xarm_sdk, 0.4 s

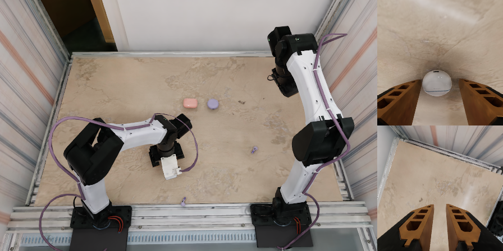R 360 -325 249, 18 -37 -91, -94 -33 -5, 19. L 203 87 19, -1 2 -100, -30 95 2, 62. Camera -177 17 950, 49 -1 -87, -2 -100 1
right.set_servo_cartesian([359.7, -324.5, 249.2, -177.0, -23.9, -71.8])
right.set_gripper_position(174)
left.set_servo_cartesian([203.3, 87.2, 19.0, 178.8, -0.3, -162.3])
left.set_gripper_position(572)

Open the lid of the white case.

right.set_servo_cartesian([359.8, -324.3, 249.2, -177.0, -23.9, -71.7])
left.set_servo_cartesian([202.6, 85.4, 69.9, 178.8, 2.4, -153.2])
left.set_gripper_position(573)
